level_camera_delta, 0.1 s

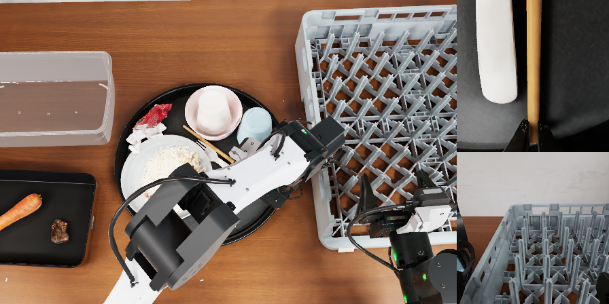R 274 706 226, -9 6 99, 100 3 9, 94. L 86 869 261, -12 99 8, 61 1 80, 7. Camera 888, 0 93 36, 100 0 0

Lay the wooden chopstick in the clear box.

R500500500500500500500 L500493500501501500499
